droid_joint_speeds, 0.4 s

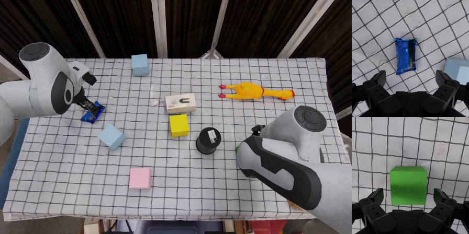R joints -3 -2 -7 -158 0 155 32, 386 -319 99, 0 0 -100, -100 -6 0, 85. L joints 4 18 3 -126 0 144 -6, 555 319 111, 1 2 -100, -54 -84 -2, 85. Camera 223 -22 838, 37 -1 -93, 0 -100 1

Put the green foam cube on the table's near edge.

[0.00, 0.00, 0.00, 0.00, 0.00, -0.01, 0.00, 0.00, 0.01, 0.08, 0.01, 0.05, -0.01, 0.02, -0.03, 0.00]
